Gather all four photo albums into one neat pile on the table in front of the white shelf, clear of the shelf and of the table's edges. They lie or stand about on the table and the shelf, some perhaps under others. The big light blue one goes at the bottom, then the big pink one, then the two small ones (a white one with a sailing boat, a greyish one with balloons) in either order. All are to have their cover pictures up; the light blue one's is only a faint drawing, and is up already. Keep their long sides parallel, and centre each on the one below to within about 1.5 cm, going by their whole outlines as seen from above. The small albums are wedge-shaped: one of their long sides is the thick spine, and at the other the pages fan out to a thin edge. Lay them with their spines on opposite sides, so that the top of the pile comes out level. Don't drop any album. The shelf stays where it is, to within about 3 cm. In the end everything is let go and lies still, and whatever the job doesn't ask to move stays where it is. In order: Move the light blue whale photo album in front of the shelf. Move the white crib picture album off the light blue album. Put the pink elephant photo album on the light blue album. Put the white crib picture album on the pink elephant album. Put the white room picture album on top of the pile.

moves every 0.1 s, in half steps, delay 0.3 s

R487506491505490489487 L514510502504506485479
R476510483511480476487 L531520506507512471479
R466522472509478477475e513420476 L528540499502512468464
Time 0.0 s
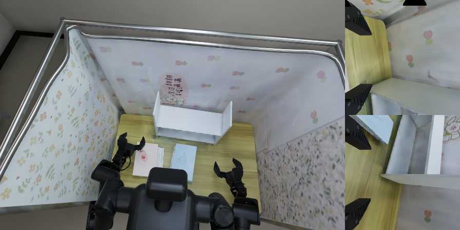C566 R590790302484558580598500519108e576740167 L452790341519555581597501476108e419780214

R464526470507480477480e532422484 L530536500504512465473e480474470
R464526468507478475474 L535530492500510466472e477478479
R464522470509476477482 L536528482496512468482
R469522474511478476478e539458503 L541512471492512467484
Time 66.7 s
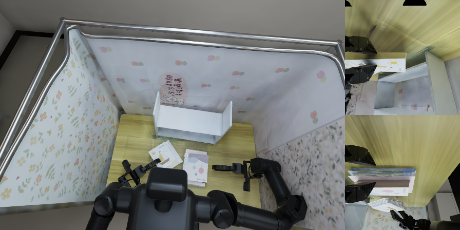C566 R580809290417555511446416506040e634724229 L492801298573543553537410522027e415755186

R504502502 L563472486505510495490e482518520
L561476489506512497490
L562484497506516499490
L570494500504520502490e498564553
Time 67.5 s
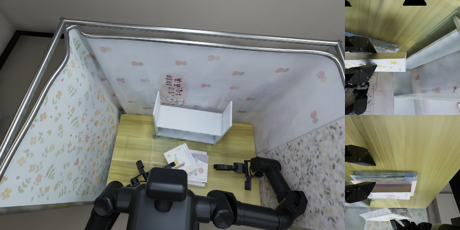C566 R582811291417555510445417506040e634723231 L517793292582537544537407509027e416764194

L551500506502522500490
L545502505500524500490
L535504508500522502490e500538581
L525502507498526500490e489532596
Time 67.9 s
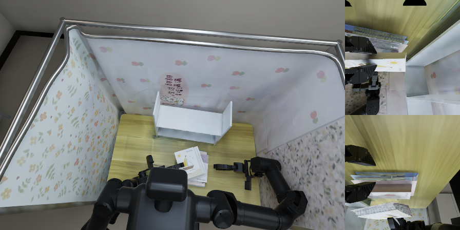C566 R582811291417555510445417506040e634723232 L530794291588538528539408503027e418776209

L519504504496532500490
L511508511496532500490
L505508511496534498490
L501514510498520500490
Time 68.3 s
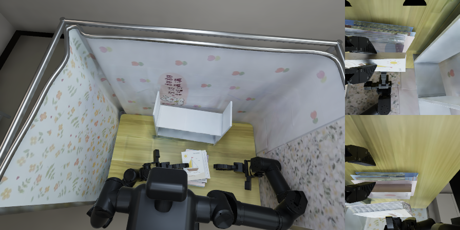C566 R582811291417555510445417506040e634723232 L536794291592538508538408498027e417783226

L499516512500506502490
L502512500
L500512502500502500490
L500514502
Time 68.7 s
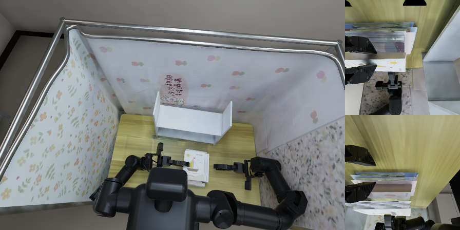C566 R582811291417555511445417506040e634723232 L537796291592538492537407494027e416785242

L500512504500502500490
L500504502
hold
hold
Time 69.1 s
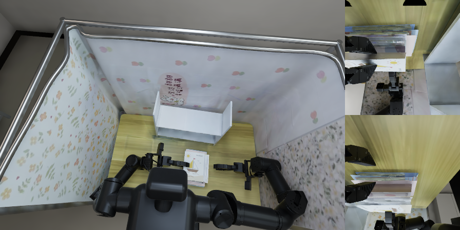C566 R582811291417555511445417506040e634723232 L537799291592538491537407494027e417785242

hold
L500506504
L500514504
L500518504
L502516502
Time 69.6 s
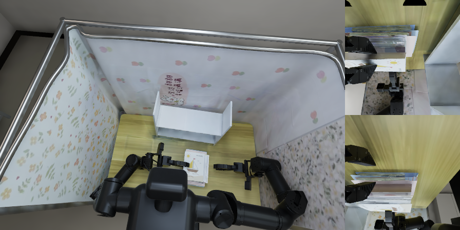C566 R582811291417555511445417506040e634723232 L537799292592537491537407494027e417785243

L502510502
L500508502
L500508502500500500514
L500508502500500500513
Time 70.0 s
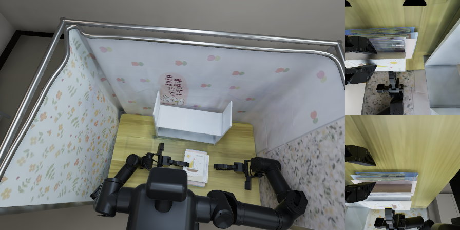C566 R582811291417555510445417506040e634723232 L537801292593537490536407494027e417786243

L498506500500500502510
hold
hold
hold
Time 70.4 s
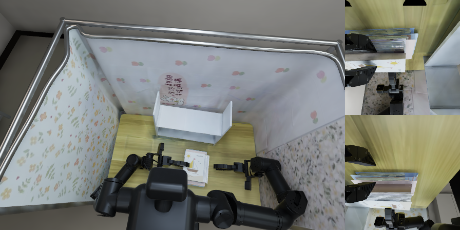C566 R582811291417555511445417506040e634723232 L537802292592537490536407494037e417786242

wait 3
L486494500500486500500
L472490499500474500500
L458486489498470500500
L450482490500470500500
L450482488500474498500
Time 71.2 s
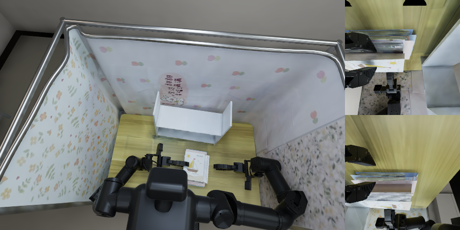C566 R582811291417555511445417506040e634723232 L535801293593537499537407497037e415784235

L456486489498478500500
L463490492498482500500
L479494494500490500500
L481498496500490502500
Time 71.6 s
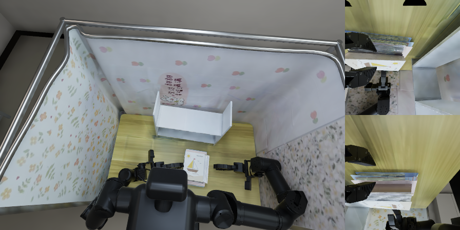C566 R582811291417555511445417506040e634723232 L525798291591537517537407504037e411778218

L482494498500490500500
L483494496498492498500
L484496498498492500500
L484496498500492500500
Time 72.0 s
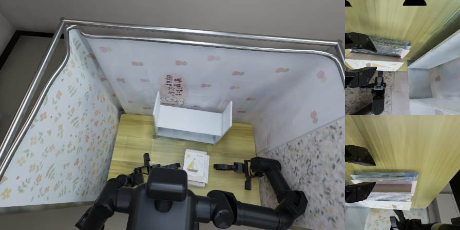C566 R582811291417555511445417506040e634723232 L521796290590537524536407506037e410773209

L486494498500492500500
L486496498500492500500
L490498499
L494502501
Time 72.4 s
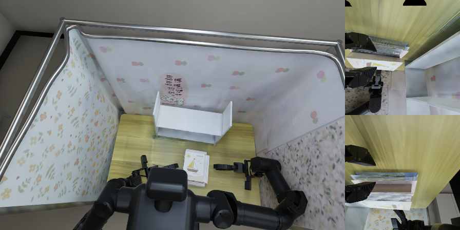C566 R582811291417555511445417506040e634723232 L518795290588537528536407509037e409769204

Le509500493
Le509500493
hold
hold
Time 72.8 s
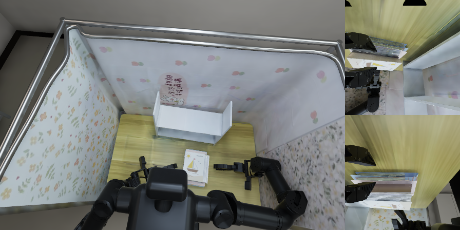C566 R582811291417555511445417506040e634723232 L517794290588536530536407509037e409768202

hold
hold
hold
hold
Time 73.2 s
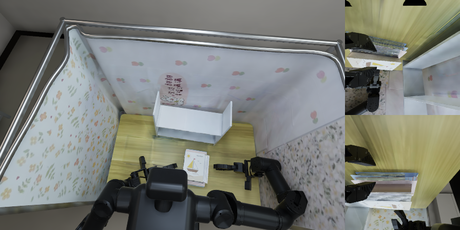C566 R582811291417555511445417506040e634723232 L517795290588536530535407509037e410768201

hold
hold
hold
hold
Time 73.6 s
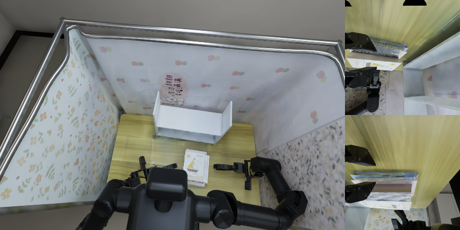C566 R582811291417555511445417506040e634723232 L517795290588537530536407509037e410768201

hold
hold
hold
hold
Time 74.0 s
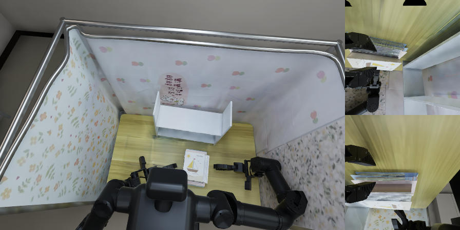C566 R582811291417555511445417506040e634723232 L517795290588537530536407509037e410768201

done
